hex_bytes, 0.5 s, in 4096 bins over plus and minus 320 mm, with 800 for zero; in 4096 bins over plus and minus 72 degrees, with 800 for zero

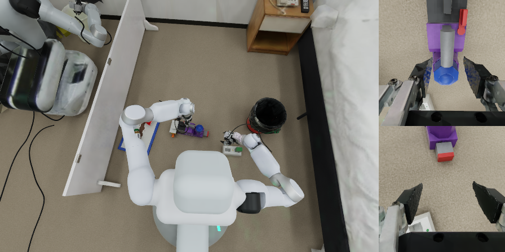R 263 1340 366, -48 82 31, 40 -11 91, 68. L 8 1287 463, 11 99 -2, 22 0 98, 45. Camera 1491, 0 95 32, 100 0 0

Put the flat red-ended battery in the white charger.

89383BAB09338DA7795448058037FF80080080090E
